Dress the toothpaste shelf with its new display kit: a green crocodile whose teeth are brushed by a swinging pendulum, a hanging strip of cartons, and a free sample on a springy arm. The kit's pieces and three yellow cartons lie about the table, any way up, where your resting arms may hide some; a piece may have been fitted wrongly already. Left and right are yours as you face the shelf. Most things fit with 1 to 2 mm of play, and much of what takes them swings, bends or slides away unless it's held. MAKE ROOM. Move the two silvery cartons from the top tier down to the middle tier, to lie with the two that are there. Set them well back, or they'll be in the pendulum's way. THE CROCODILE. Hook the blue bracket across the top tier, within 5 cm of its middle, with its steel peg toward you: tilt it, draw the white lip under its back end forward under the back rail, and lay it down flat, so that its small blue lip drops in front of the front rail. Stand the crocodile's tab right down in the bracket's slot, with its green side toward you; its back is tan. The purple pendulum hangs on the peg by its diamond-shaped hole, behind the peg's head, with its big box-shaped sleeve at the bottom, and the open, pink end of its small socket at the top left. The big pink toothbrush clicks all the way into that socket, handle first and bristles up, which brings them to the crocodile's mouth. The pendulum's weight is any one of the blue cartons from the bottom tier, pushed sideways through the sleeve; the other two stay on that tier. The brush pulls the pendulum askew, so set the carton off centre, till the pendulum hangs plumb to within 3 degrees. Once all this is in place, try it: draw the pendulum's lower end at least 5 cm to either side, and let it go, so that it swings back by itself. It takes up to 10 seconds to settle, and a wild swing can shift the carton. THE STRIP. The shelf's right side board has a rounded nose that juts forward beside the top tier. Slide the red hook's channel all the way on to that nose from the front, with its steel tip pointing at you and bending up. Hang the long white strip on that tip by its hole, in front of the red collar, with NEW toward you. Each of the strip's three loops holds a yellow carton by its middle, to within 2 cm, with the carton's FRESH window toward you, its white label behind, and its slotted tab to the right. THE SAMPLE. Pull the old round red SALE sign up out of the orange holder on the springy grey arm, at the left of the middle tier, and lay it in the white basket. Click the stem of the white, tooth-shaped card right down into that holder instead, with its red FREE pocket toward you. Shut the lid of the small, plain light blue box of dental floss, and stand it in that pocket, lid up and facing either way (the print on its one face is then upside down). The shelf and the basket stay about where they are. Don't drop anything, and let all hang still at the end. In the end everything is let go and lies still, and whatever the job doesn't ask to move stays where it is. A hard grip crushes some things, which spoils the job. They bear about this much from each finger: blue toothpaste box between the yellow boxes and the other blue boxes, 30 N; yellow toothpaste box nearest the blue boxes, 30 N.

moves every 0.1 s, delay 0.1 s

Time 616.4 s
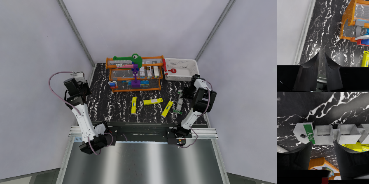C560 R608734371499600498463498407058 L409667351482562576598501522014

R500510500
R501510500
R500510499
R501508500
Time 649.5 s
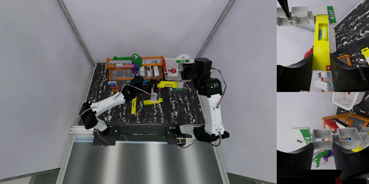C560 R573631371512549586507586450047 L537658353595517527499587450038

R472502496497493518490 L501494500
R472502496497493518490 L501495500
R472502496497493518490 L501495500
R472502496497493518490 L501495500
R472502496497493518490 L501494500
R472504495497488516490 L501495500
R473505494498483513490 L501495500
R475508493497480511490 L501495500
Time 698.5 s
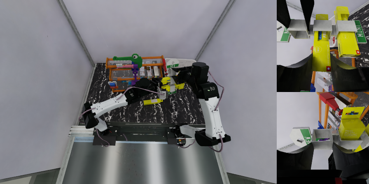C560 R558637367481550584510586451047 L540649354585515551513587453037

R496502497498503500490 L501502502
R495502497 L501503502
R495502497498501501490 L501502502
R493502497 L501502502
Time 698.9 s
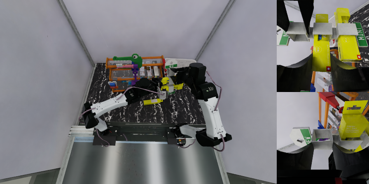C560 R556637367482550585510586451047 L540649354585515551513587453037

R492502497 L501502502
R492502497 L501502502
R494502497 L500502502
R497502498 L500503502
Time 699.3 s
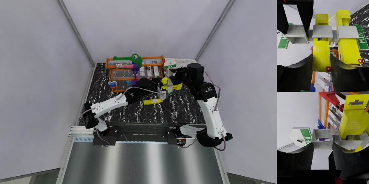C560 R554636366482550585510587451047 L540649354585515551513587453037

R498502499 L500503502
R498502499 L500503502
R498502499 L500503502
R498502499 L500503502
R498502499 L500503502
R498502499 L500503502
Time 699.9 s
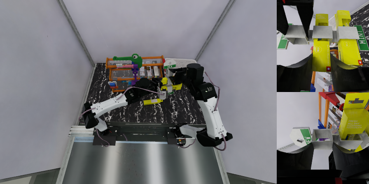C560 R553636366482550585509587451047 L540649354585515551513587453037

R498502499 L500503502
R498503499 L500504502
R498504499 L500504502
R498504499 L500504502
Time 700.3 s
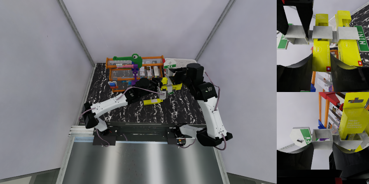C560 R553636366483550585509586450047 L540649354585514551513587453037

R498504499 L500504502
R499504499 L500504502
R499503499 L500504502
R499504499 L500504501
R499503499 L500504502
R499504499 L500504502
R499504499 L500504502
R498503499 L500504501
R499503499 L500504501
R499504499 L500504502
R499503499 L500504502
R499504499 L500504501
R499503499 L500504501
R499501501500499500490 L501506499500501501490
R499499502501500500490 L503508497499502502490
R499498503 L504510495499503502490
R498496504502501500490 L504511494498503502490
R498495505 L505513492498504503490
R499494506503501501490 L506514491498505503490
R501495506503502501490 L506515491498504503514
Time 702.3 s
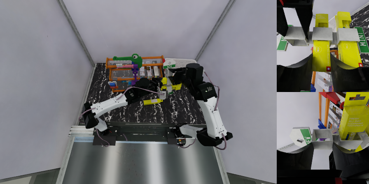C560 R552636366482550585509586450047 L540649354585514551513587453037

R502495506503502501490 L506515491498504503511
R502495507503502500490 L506515491498504503509
R503493508504502500490 L506518489497505505500
R504493509504503500490 L506520489497505505500
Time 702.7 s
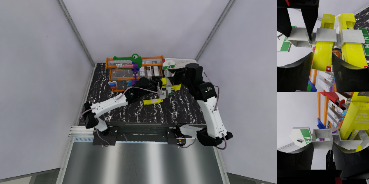C560 R552636365481551584509586449047 L540648354585512551515587454048

R504492509505503500490 L506519489497505505500
R504492509505503500490 L506518489497505505500
R504491510505503500490 L506517489497505505500
R504493509505503500490 L507514483497504505500
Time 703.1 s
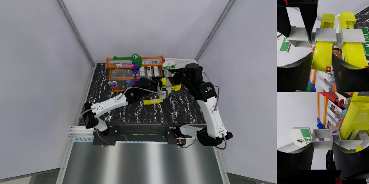C560 R552637365481552583509585449047 L540648354585513551515587454048

R504494508504502500490 L508511477496504506500
R504495507504502500490 L501509472496504505500
R503495507503502500490 L492506469497503505500
R504495508504503499490 L483502469497504504500
R505494508504503499490 L476500470497503504500
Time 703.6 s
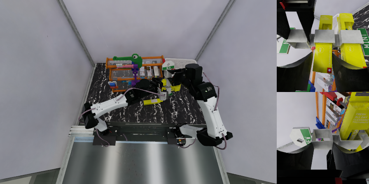C560 R551638364479553582510585447047 L540649352585514552514587453048

R505493509505503499490 L476499473497503503500
R506493510505504499490 L485504478497503504500
R508493510505504498490 L488505480498503503500
R508493510505504498490 L490506481498504503500
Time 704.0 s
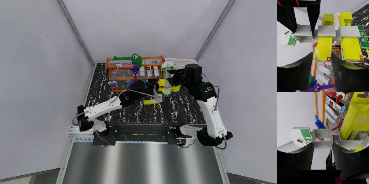C560 R550638364478554581509584447047 L534646348584514552514587453048

R508493510505504498490 L489505481498503503500
R508492511506504498490 L489504481498504503500
R508492511506504498490 L490504482498504503500
R509492511506505498490 L489504482498504503500
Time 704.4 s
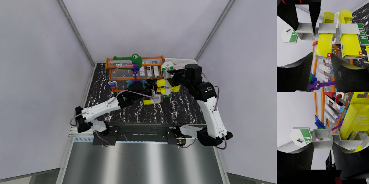C560 R550638363477554581509584446047 L531646347584514552515587453048

R509492511506505498490 L490504481498504503500
R509492511506505498490 L493505482498504503500
R509493511506504497490 L496506483498504503500
R509493511506504497490 L497507485498504503500
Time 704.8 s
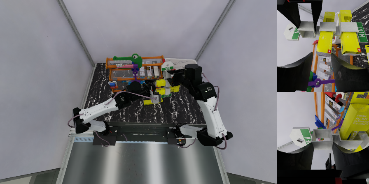C560 R550638363477554581508584446047 L529645346584513552515587453048

R509492511506504497490 L498507486498504503500
R509493511506504497490 L498507486498504503500
R509492511506504497490 L499507485498504503500
R509492511506504497490 L499507485498504503500
R509492511506504497490 L498507485498504503500
R509492511506504497490 L498507486498504503500
R509492511506504497490 L498507486498504503500
R508493511506504497490 L499507486498504503500
R507493510506504498490 L499507485498504503500
R506494509505504499490 L499507485498504503500
